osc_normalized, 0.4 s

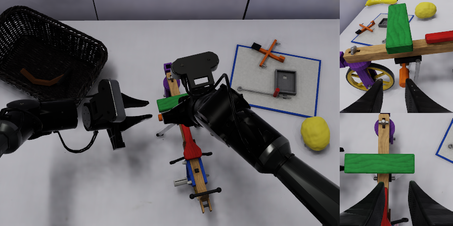R 363 -33 208, 47 11 -87, 26 -97 2, 23. L 384 73 134, 31 -85 -42, -95 -24 -20, 23. Camera 28 14 931, 40 0 -92, 1 -100 0

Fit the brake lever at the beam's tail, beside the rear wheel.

[0.272, -0.141, 0.083, 0.002, 0.116, 0.212, 0.56, 0.061, 0.026, 0.076, 0.109, -0.321, 0.032, 0.61]
